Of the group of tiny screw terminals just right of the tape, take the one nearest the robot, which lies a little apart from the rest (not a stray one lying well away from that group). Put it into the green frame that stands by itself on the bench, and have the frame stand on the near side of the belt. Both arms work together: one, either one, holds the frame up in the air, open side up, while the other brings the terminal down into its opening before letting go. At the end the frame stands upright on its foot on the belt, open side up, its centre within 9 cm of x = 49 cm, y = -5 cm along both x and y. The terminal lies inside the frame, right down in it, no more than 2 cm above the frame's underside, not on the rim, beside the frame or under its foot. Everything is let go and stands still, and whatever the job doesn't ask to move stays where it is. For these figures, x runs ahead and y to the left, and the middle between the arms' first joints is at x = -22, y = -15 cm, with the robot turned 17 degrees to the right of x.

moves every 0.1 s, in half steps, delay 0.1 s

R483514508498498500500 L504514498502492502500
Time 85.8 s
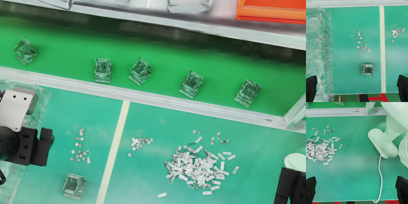C565 R572667285511588547597500478089 L439670310511589544597498478089

R466526516496494500500 L507526493506484503500
R444542525494492501489 L509542489508474503500
R439546529492494501489 L509542489514466502500
R443544529494496499493 L504536496517462504500
R447544532496498498491 L502536502519458504500
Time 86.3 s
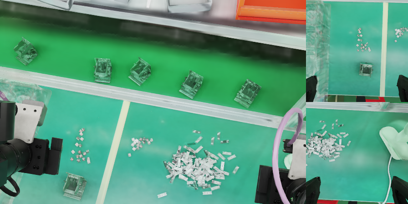C565 R561675289506590543599500487079 L442678306505588547599501487089

R448550534494500499492 L500538504519456504500
R448550534494500499500 L498538504519456504500
R446550536494500499492 L498538502519454504500
R446550534494500501492 L496536502521454506500
R446548534494498501495 L496536500521454506500
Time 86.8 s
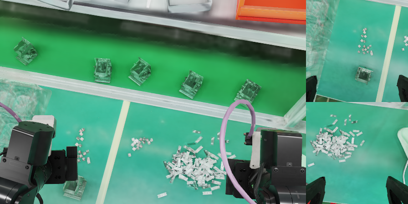C565 R548685295504592538600499493064 L446688305492585552600505507089

R444550535494498499492 L494536499521452506500
R442552535494498499492 L494538497521452504500
R443552533494498499500 L492536497521452504500
R443552531492498499492 L491540495521452506500
R443552533492496499492 L493542495521452508500
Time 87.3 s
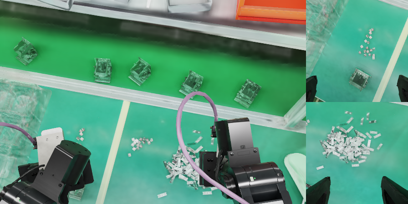C565 R537694300502594534600499498055 L448697303480580556596506526089

R443550531494496499495 L493542495519454508500
R441548533494496501492 L491542493519454508500
R438544535496496500492 L491542491521452508500
R440542537496496500500 L491542489521454508500
R436540540496494500492 L490542487521456508500
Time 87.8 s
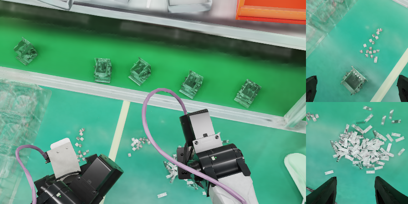C565 R523707306500597526600498505042 L451708301463575555587507549089

R434538540496494500492 L488540487521456510500
R436538538496494500500 L488540485521458510500
R438538535496494500492 L486540484519458512500
R443536531496496500492 L484534482518462512500
R449530528496496500500 L482526484516466512500
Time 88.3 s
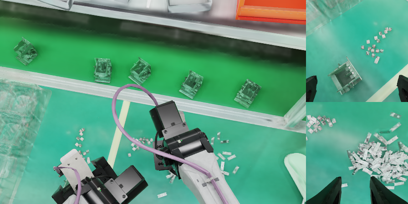C565 R512715312499597522599498511029 L454717300451570552575503566089

R456526521496496502500 L482516486514472513500
R468518516 L483504490511478511500
R473514511496498502495 L485498492509484511500
R475512509496498500495 L485496492508486513500
R475512509 L485496492506490515500
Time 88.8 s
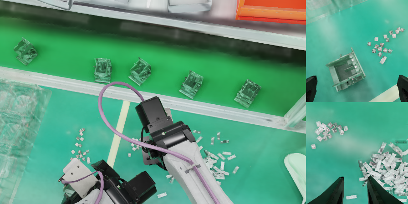C565 R505720316498598521599499513023 L455723298444567548563498578089

R476514505494498501500 L485496492504490516500
R478514503494498501500 L483494492502492516500
R480514502494498501500 L483492492502492516500
R480514500494498501500 L483494492502494516500
R484510498 L483492492500496516500
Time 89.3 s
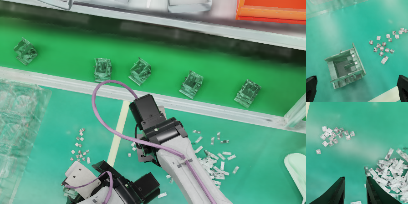C565 R503722318498598520599499515023 L455725298441566546559496581089

R488508497 L481488492500498516500
R491504495 L481486494498500516500
R494504497 L481484494498500516500
R494504497 L481484494496500517500
R494504497 L481484494496500517500
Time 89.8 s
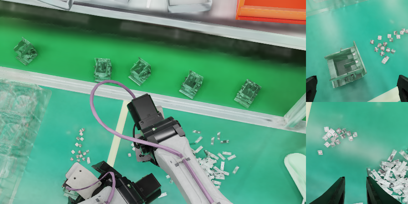C565 R502723318498598520599499515023 L455726298440565546557495582089

R495504495 L483488494496502517500
R497504492 L485490492497502512500
R499502494 L489494493497502508500
L494496497
L496500498
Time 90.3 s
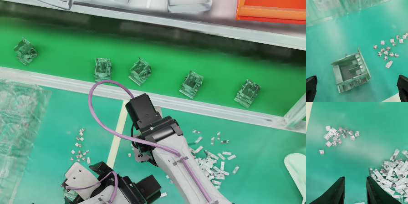C565 R501723318498598519599500515023 L453724297436562546558500581089

hold
hold
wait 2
L498510500500500498495
L494520499500500498495
L490536499500500498490
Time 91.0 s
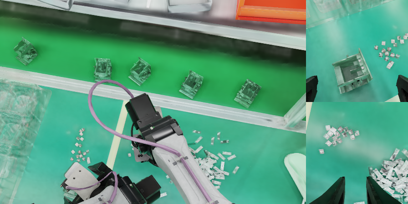C565 R501723317498598518599499515023 L453724297436561546558500581087

L486548502498500496490
L489548505500500496490
L495542509499502494494
L503530510501502494500
L503524510
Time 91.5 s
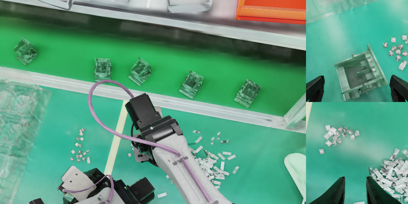C565 R501723317498598518599499515023 L450731296436562545558501581073

L503516508502500496495
L500514504500500498495
L500510502500500498490
L500508502500500500490
L500508502500500500490
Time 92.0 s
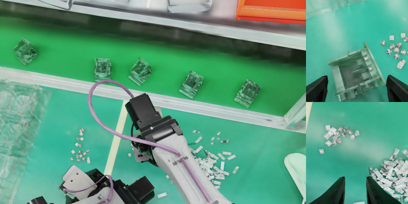C565 R501723317498598518599499515023 L451732297437563546558500581060

L498508500498500500490
L500506500500500500490
L498504500500500500490
L500502500500500500490
L500502500500500500495
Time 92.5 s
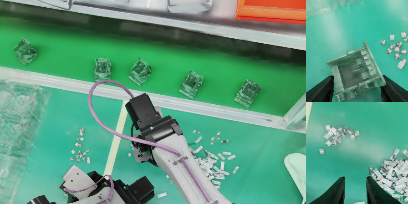C565 R501723317498598518599499515023 L450733297437563546558500581051

L500502500500500498495
L500480500500510498495
L500458500500518498505
R480504500 L504440496500532498500
R460506501 L510428497500544498500
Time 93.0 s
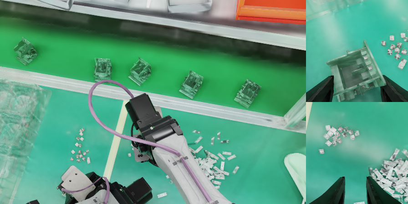C565 R501723318498598518599499515023 L450731297439563548562500579051

R436512501 L510444497500548502500
R425512497 L510464499499546506500
R435512495 L510480503499540506500
R463508494 L511486507500530504500
R482514498500506496500 L515484508504530502500
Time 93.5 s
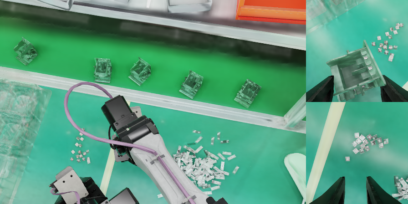C565 R487726319495598519598501518023 L449724295453564560579501561051

R492522499500506496500 L517484508506530499500
R492526501500504496500 L517484508506530497500
R488524501 L517482510506526497500
R488518503 L519484510506522497500
R491512505 L519486508504522496500
